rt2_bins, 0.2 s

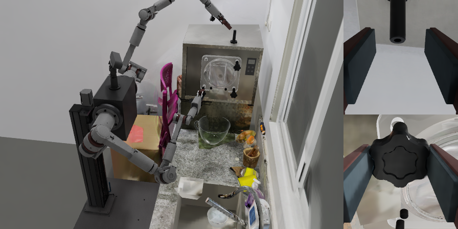R 539 248 579, 18 98 -1, 1 0 100, 40. L 664 414 968, 69 14 -70, -20 98 0, 39. Base. Head 24 24. Camera 613 -1531 1631, -12 82 -56, 99 15 0

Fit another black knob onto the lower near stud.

0 129 128 127 128 128 128 255 128 128 128 128 128 128 126 128 128 128 128 128
